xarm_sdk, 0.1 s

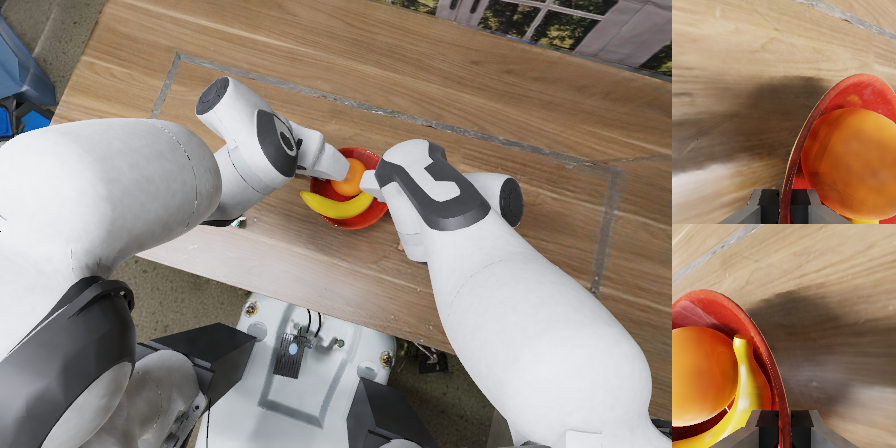R 497 -48 85, 3 53 -85, 2 -85 -53, 7. L 499 103 87, 2 -52 -85, -1 -85 52, 6. Camera 291 -10 865, 16 5 -99, 34 -94 0
right.set_servo_cartesian([497.0, -48.5, 84.9, -147.8, -1.7, 0.0])
right.set_gripper_position(71)
left.set_servo_cartesian([498.6, 103.0, 87.2, 148.4, -1.4, 0.0])
left.set_gripper_position(64)

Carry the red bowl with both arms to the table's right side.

right.set_servo_cartesian([496.2, -84.0, 125.1, -147.8, 0.1, 0.0])
right.set_gripper_position(16)
left.set_servo_cartesian([497.6, 67.8, 124.1, 148.1, 0.1, 0.3])
left.set_gripper_position(20)
